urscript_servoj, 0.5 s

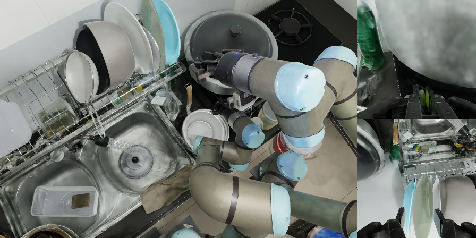R joints 108 -116 84 -108 -100 20, 365 -36 664, 77 8 -63, 2 99 15, 48. L joints -138 -111 -127 16 115 161, 394 -217 152, 77 -23 -60, -28 -96 0, 13. Camera 75 230 1264, 29 -20 -93, -57 -82 0
servoj([1.8816, -2.0241, 1.4639, -1.8905, -1.7403, 0.3485]) # right
rq_move(115) # right
servoj([-2.4036, -1.9335, -2.2140, 0.2802, 2.0075, 2.8075]) # left
rq_move(216) # left

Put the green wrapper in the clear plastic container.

rq_move(116) # right
servoj([-2.3745, -1.8424, -2.2616, 0.2279, 2.0249, 2.8004]) # left
rq_move(255) # left
